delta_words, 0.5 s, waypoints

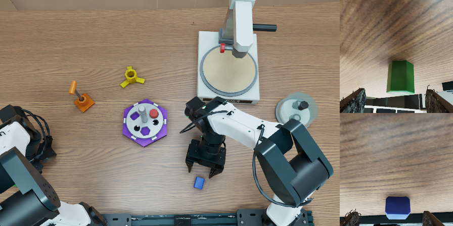R 96 871 123, -17 84 -52, 96 2 -27, 54. L -436 859 110, -46 79 -40, 68 3 -74, 53. Camera 903, 1 94 33, 100 -1 0

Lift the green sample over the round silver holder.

R right 2 down 17 near 18 tipnear 1 cw 1 tipright 1 open 1 L left 7 down 15 near 13 tipnear 2 cw 4 tipright 1 open 1
